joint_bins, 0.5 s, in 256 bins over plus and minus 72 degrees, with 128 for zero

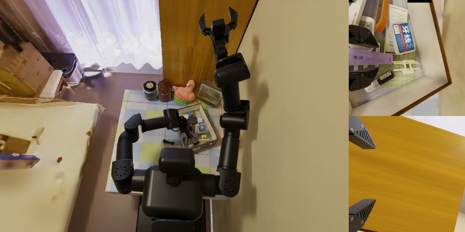R joints -104 -12 25 -73 -27 67 -8, 708 -151 893, 99 10 13, 6 -96 27, 108. L joints -74 14 -92 -82 49 53 -25, 432 -124 64, 3 -42 -91, -100 -8 0, 47. Camera -119 11 1429, 45 0 -89, 5 -100 2

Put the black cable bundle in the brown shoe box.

128 128 128 128 128 128 128 255 116 135 134 111 137 142 127 113
